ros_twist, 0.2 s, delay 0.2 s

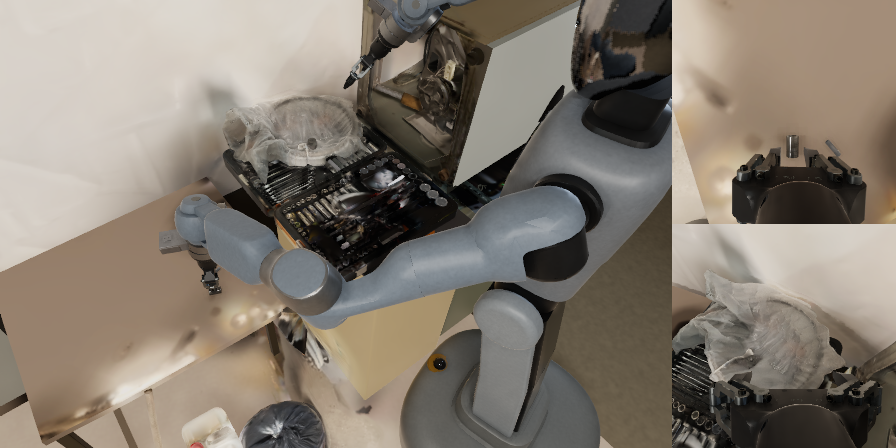R 656 -213 224, 54 9 -84, 14 -99 -1, 103. L 641 395 -70, 16 -2 -99, 77 -63 14, 31. Camera -38 734 941, 42 -52 -75, -78 -62 -1

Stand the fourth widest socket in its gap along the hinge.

right_twist: {linear: {x: 0.000, y: 0.000, z: 0.000}, angular: {x: 0.00, y: 0.00, z: 0.00}}
right_gripper: {position: 0.103}
left_twist: {linear: {x: 0.009, y: -0.001, z: -0.039}, angular: {x: 0.00, y: 0.00, z: 0.01}}
left_gripper: {position: 0.032}
